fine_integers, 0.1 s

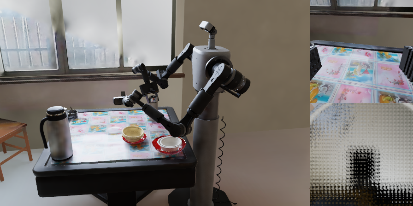R 367 -227 163, -26 43 -87, 87 50 -1, 80. L 606 -61 247, 18 -96 -20, -98 -18 0, 80. Camera 567 1775 878, -10 -93 -34, -99 11 0
36673,-22660,16317,-13408,-23002,-3442,8000,60583,-6085,24706,15031,-12551,12247,8000

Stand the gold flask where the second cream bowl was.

37195,-23277,17618,-13491,-22958,-3501,8000,60589,-6080,24710,15032,-12549,12248,7998
